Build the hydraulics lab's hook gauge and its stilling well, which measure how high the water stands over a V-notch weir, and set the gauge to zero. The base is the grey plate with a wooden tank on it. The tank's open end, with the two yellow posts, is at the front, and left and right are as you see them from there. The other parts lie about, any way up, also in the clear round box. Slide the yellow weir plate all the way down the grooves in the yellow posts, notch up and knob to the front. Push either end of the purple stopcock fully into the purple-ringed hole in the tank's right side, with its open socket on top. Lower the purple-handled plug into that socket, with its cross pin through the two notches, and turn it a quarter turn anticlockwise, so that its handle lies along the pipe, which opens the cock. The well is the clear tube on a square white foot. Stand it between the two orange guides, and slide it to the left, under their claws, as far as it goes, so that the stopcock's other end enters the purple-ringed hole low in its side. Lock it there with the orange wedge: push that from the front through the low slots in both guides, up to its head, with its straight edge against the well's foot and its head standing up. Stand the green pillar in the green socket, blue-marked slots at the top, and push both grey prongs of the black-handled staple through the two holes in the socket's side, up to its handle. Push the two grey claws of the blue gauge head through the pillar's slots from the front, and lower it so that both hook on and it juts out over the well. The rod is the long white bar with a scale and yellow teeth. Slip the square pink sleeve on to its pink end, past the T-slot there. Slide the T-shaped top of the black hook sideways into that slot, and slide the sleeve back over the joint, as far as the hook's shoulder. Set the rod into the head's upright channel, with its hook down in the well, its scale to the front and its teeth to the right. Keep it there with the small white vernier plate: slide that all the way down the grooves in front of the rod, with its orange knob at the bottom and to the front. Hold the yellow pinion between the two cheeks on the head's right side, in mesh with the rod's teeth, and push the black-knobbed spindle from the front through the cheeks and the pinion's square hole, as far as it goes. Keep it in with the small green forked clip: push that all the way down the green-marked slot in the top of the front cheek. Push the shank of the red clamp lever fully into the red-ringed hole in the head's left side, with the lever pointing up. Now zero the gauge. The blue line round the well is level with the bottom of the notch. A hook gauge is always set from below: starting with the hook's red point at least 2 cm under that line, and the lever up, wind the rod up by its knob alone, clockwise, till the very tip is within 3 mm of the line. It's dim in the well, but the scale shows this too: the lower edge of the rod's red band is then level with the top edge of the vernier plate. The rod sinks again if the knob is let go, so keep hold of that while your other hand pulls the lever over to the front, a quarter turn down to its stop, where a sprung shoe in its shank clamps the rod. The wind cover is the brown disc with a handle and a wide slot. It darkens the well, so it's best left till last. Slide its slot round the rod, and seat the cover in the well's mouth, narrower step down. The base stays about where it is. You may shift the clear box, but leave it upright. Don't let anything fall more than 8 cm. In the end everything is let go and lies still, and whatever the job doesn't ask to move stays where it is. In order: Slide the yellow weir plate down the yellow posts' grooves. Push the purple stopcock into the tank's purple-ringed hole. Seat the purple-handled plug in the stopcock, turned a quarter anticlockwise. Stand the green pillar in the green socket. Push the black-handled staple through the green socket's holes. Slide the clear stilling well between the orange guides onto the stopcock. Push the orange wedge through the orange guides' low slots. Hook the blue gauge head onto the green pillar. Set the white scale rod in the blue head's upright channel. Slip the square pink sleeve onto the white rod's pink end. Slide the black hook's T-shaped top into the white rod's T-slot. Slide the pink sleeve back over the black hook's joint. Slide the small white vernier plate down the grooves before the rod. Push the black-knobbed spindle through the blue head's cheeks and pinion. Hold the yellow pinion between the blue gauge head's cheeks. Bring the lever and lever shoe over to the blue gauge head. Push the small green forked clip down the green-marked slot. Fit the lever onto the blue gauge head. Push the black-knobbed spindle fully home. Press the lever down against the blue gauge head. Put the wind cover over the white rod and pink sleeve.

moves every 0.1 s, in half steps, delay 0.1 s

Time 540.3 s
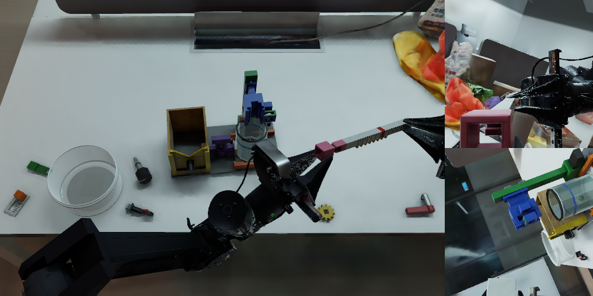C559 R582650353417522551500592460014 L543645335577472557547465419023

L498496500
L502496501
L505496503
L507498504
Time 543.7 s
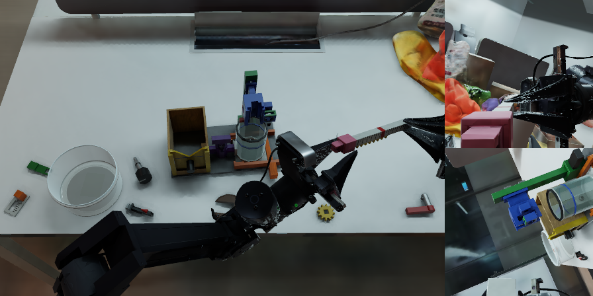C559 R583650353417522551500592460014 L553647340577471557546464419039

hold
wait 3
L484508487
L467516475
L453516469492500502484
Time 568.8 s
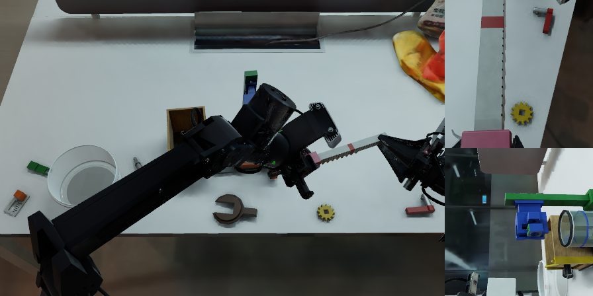C559 R571654347425506566505600497014 L540657338572567521532495405023

L495500495
L495500495
L495498495
L493498498
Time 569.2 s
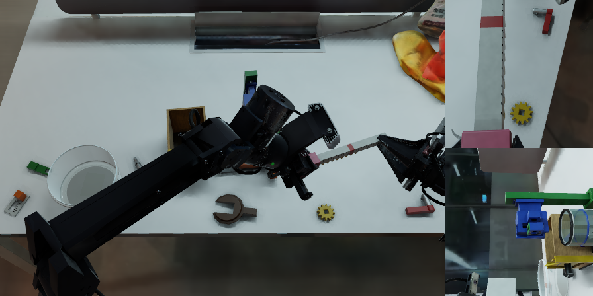C559 R571654347425506566505600497014 L540657337572566521532495405023

L491498498
L491500498
L492500500
L491500498
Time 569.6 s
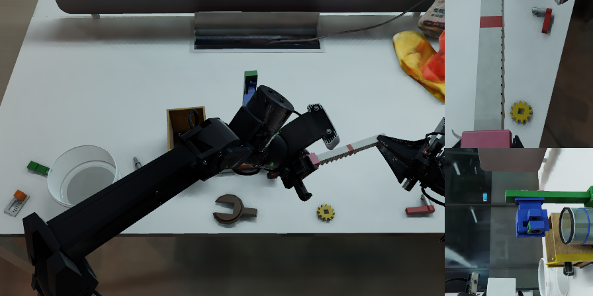C559 R571654347424506565505600496014 L540657337572566521532495405023

L493500496
L489500497
L487502497
L484502494
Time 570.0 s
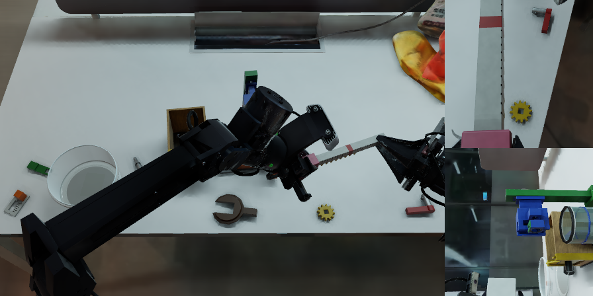C559 R570654347424506565505600497014 L539657336572566521532495405023

R504500501 L480502495
R505502503 L478502495
R507502504 L477504498
R508504506 L479504499
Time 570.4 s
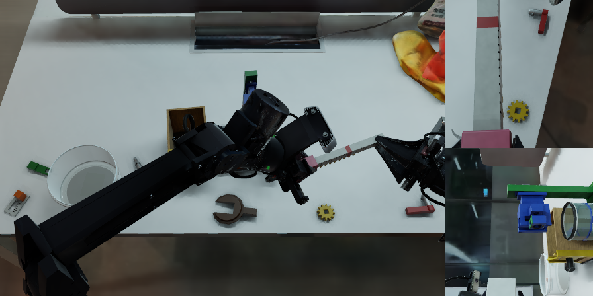C559 R569654346423505563505600497014 L539657335573565521531495405023

R510504506 L480504501
R510504506 L480504501
R510502506 L480504501
R510502506 L480504501
R508504506 L480504501
R508504506 L480504501
R508502506 L480504501
R508502506 L480504501
R508502506 L480504501
R508502506 L480504501498500507490
R508502506 L480504501498500507490
R508502506 L479504499498500507490
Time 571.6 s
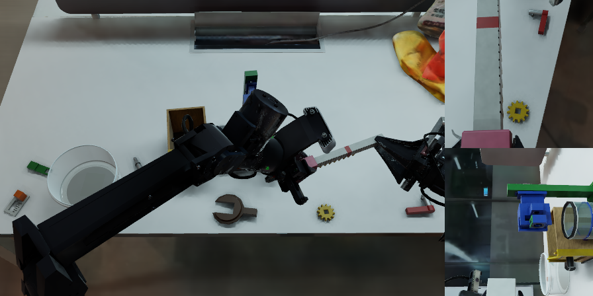C559 R569654346423505563505600497014 L539657335573565521531495405023

R508504506 L480506501498500507490
R508504506 L480506501498500507490
R508504506 L488506503498498507490
R508504506 L495506505498496507490
R508504506 L500504508499496504490
R503504505 L497504505
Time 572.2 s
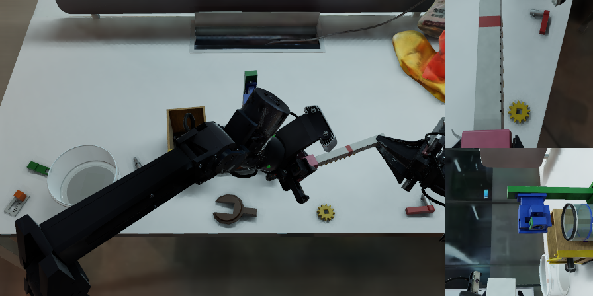C559 R570654346424506564504600496014 L539657336573565521532495405023

R500502502 L500504500497498505490
L504502501
L507502502497496503490
R493500498 L507502502
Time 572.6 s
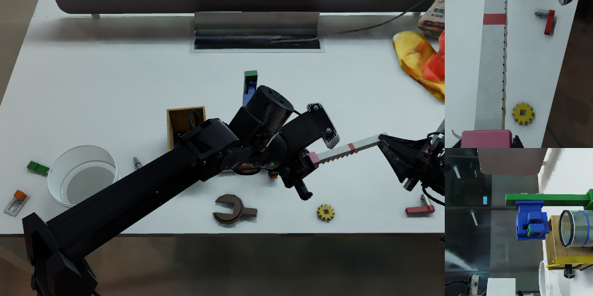C559 R572654347426506567504600496014 L540657337572566522534495406023

R490498494502494500490 L504502501
R490498492502492500490
R490498492502492500490
R490498492500492500490
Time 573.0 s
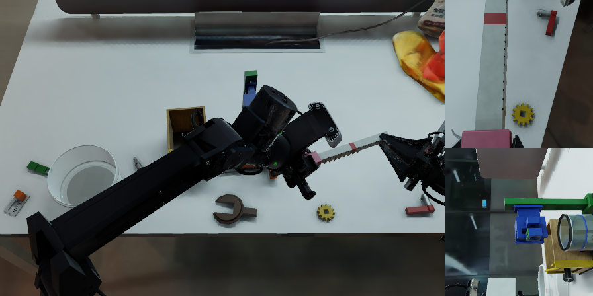C559 R572654348427506568505600496014 L541657338571567523535495406023

R492498492500494500490
R492496494502494501490
R492496494502494501490
R492496494
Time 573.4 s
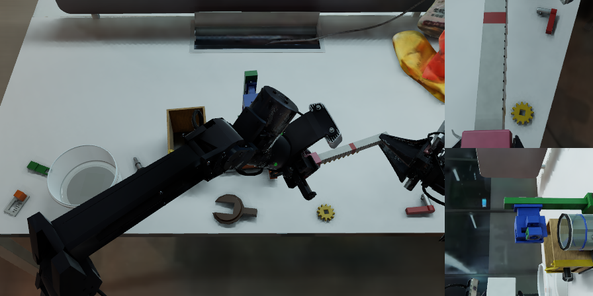C559 R572654348426506567505600497014 L541657337571567523535495407023

R492500494
R492500494
R492500494
R494500493
R495500495
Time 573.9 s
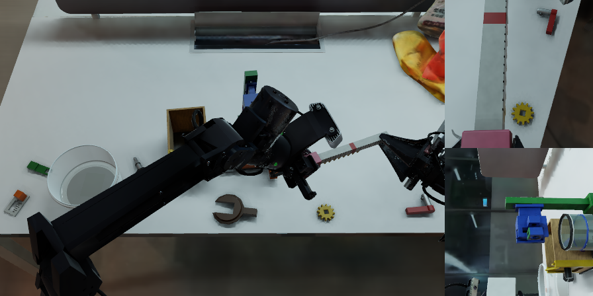C559 R572654348426506567505600497014 L541657337571567523535495407023

R495500495
hold
L497500505
L497500505
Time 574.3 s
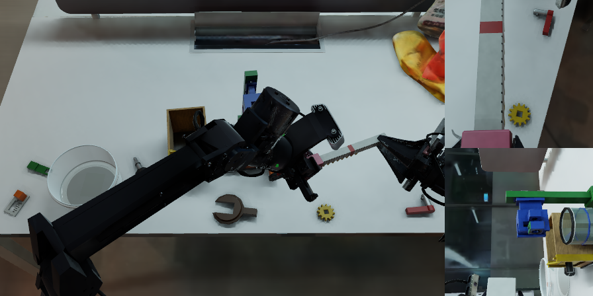C559 R571654347425505565504600496014 L541657337571567522534495406023

L498500500498494500490
L499498496496488499490
L497498495498490500490
L491500496
R503498503 L488500495
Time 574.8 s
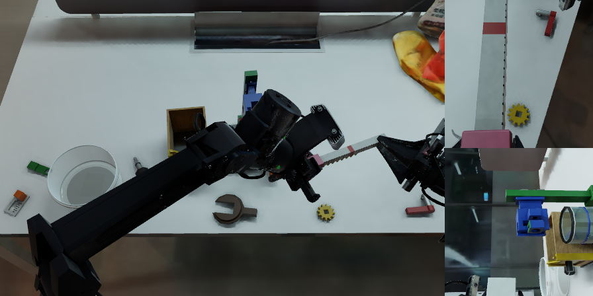C559 R571654347424505565504600496014 L541657336570567524537494408023

R503498503 L486500495
R505498503 L484500494
R507498504 L484500494
R505498505 L484500496
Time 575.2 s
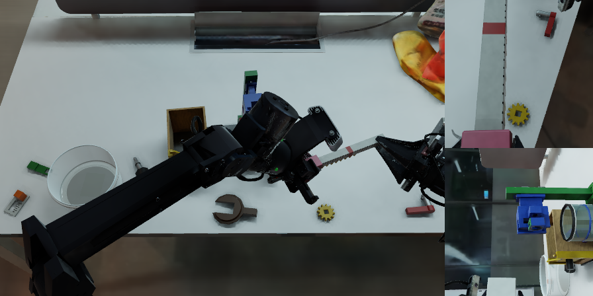C559 R570654346423505564504600496014 L540657336571566525538494408023

R505500505 L487502497
R505500505 L489500499
R505500505 L491500498
R505500505 L491500496
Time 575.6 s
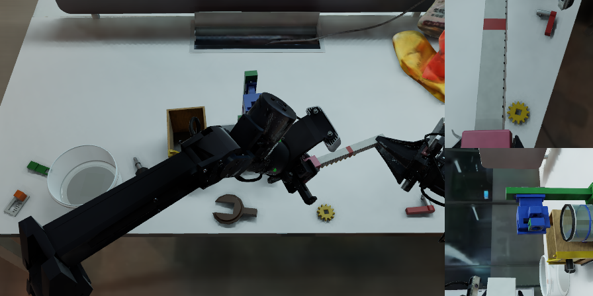C559 R570654346424505564504600497014 L540657335571566525538494408023

R505498503 L491500496
R503500503 L491502496
R505500503 L491502498
R505502503 L494502500
R505502503 L496502499
R505502503 L496502499
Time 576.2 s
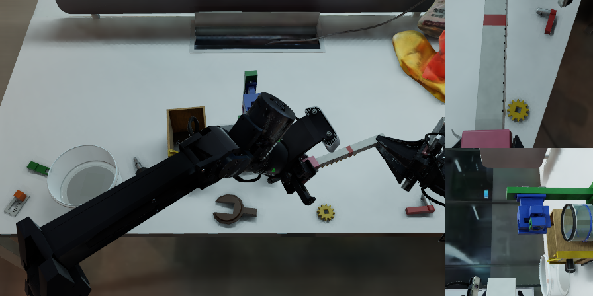C559 R570654346423505564504600497014 L539657335570567525538494408023

R503500503
R503500503
R503502503 L493502496
R503500503 L490500492500496500490
R505500503 L490500492
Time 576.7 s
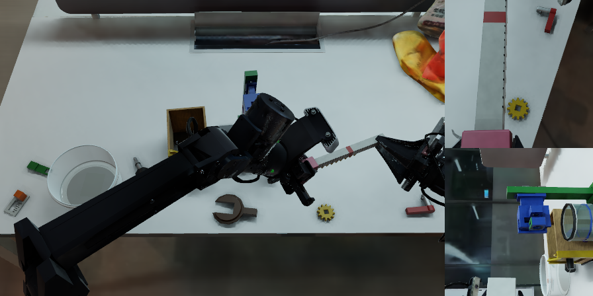C559 R570654346423505564504600497014 L538657335570567525539494408023

R505502503 L495502495
R505502505 L495504497
R505502505 L493502498
R505502505 L493502498
